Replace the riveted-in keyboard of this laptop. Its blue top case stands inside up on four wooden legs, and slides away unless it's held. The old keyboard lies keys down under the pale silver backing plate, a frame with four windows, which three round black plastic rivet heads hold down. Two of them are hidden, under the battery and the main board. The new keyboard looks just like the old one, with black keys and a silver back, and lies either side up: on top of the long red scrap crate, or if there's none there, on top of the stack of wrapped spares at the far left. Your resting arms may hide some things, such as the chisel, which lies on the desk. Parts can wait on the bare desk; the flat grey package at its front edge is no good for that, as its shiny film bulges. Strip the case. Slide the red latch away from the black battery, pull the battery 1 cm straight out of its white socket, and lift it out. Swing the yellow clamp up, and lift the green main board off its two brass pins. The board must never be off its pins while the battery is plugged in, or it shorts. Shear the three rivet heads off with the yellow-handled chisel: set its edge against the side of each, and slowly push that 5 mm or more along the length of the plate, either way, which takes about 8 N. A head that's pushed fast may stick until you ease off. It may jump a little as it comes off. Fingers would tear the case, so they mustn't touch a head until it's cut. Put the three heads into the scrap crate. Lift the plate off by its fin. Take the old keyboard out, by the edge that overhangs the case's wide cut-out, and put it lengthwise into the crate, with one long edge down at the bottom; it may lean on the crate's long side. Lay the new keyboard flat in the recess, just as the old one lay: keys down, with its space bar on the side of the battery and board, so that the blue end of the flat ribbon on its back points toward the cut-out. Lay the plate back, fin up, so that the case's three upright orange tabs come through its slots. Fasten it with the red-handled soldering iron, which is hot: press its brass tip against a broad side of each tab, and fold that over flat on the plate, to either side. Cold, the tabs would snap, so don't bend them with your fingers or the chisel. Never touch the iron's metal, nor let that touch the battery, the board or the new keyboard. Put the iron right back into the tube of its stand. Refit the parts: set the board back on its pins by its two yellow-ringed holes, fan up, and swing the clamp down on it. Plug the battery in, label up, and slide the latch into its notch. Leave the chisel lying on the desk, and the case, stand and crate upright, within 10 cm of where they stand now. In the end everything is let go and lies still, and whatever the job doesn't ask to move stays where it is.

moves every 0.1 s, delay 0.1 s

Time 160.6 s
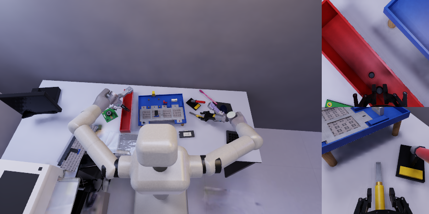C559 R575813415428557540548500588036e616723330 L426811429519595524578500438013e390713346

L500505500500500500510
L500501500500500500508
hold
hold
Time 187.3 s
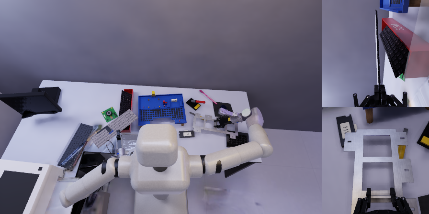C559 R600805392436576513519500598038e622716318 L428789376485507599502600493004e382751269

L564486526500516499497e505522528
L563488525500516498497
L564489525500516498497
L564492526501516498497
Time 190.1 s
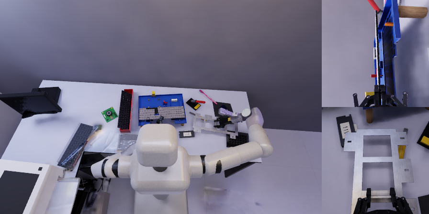C559 R600805392436576513519500598038e622716318 L501797402547510588501599488004e404777304

L498516500
L498512500
L501508502501500500497
L503505505503500500497
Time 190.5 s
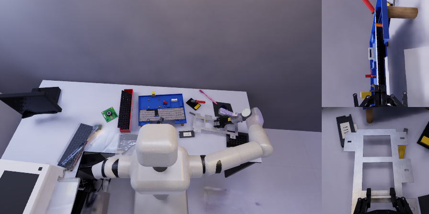C559 R600805392436576513519500598038e622716318 L501801402547510588501599488004e406778303

L503505504505500500497
L502506501506500500497
L501506499504500500515
L501506499501500500515
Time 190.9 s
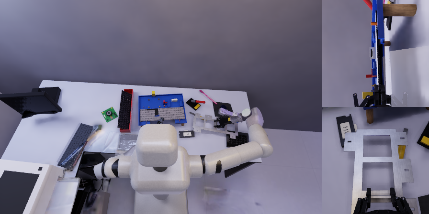C559 R600805392436576513519500598038e622716318 L502803404546503589501600496005e408779303

L501504499500500500512
L500502499
L500502499
L499502499
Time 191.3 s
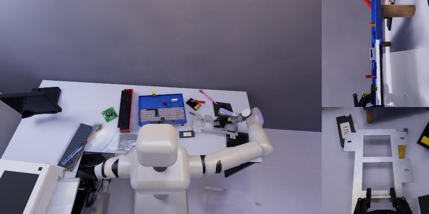C559 R600805392436576513519500598038e622716318 L502804403546503589501600496017e408779302

L499502499
L500502499
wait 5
L499502496
L500502492
L497501478499500501509
L494499466500500500509
R496486499501499501490 L492497472497499494506
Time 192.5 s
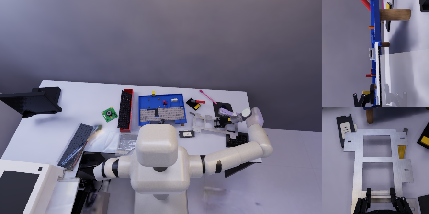C559 R600805392436576513519500598038e622715318 L501803396546503589501600496024e407779299

R491472499 L491496485493497488500
R474462505502498502490 L483485499493493486500
R458460509503496503490 L478479504494492486500
R445468512503495502490 L468473507493488483500
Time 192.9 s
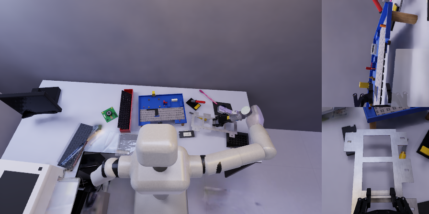C559 R590794393434575510516501599038e623713315 L496799393540504592520597487025e404778291

R442477514503495501490 L461472509491486479500
R438485514502495501490 L459475509489485478500
R437489515502495500490 L458479510488485478500
R436493515502495500490 L457484510488485478500
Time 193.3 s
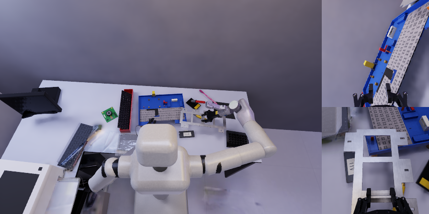C559 R567788398434575509512499599038e621712319 L480790396523509597551583480025e405777283

R436494515502495500490 L457488511488485479500
R436497514501495500490 L457494511487484479500
R435498514501495500490 L457495511487484479500
R434499514500495499490 L458499511487485478500
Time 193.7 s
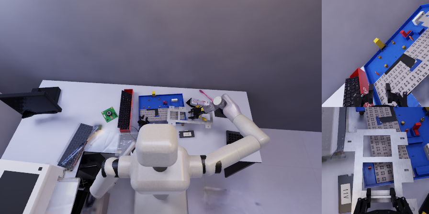C559 R544788404434575506507497600038e616714331 L463788400507524597578559480025e410778276

R434499514500495499490e475513537 L458500511488485478500
R435500515500495500490e471516537 L458501511488485478500
R435503513499495500490 L459501511489485478500
R436505512499495500490 L459500511490484478500
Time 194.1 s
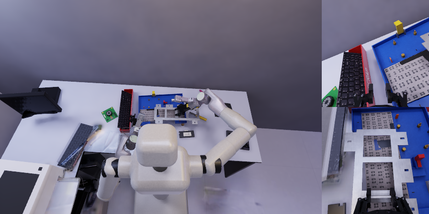C559 R519789409436577502501498600038e605717345 L448790404498541591595528489025e420781274

R434501513499494500490 L460500511490484477500
R448500511499495500490 L469498509493488481500e523508517
R459499508499496500490 L476497508495490486500e514506517
R479504506 L486498504498495494500
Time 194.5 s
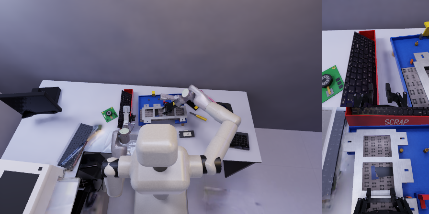C559 R499790413436577496494500600038e592721356 L436791407496553585600502504025e430784278

R491510502e492511503 L495497503
R499511501e498511499
R499509499
R499503500 Le492499502
